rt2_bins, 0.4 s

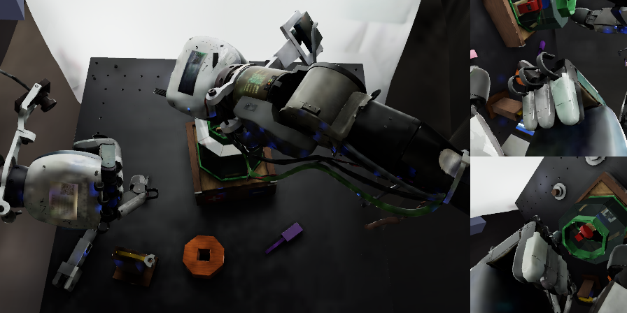R 510 -12 144, -19 11 -98, -61 -79 3, 69, tips 37 119 69, 41 24 77, 23 74 2, 36 73 -13, 47 71 -29. L 447 137 100, 23 -35 -91, -27 -92 29, 37, tips 34 -103 78, 32 -39 80, 25 -73 17, 41 -70 5, 56 -67 -8. Camera 165 -14 701, 46 -1 -89, -2 -100 0

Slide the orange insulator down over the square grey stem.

0 119 129 143 131 136 116 56 128 128 128 128 128 128 128 128 128 128 128 128 128 128 128 90 154 130 151 134 120 139 128 128 128 128 128 128 128 128 128 128 128 128 128 128 128
